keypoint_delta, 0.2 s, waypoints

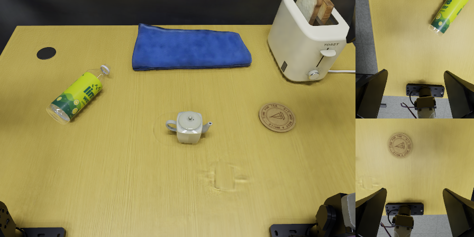R 341 257 357, 1 88 47, 100 -2 2, 87. L -377 255 345, -3 88 47, 100 2 4, 87. Camera 569, 1 82 57, 100 -1 0

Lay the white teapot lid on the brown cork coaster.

R494503499538498500458499501 L503506503502500499501500503
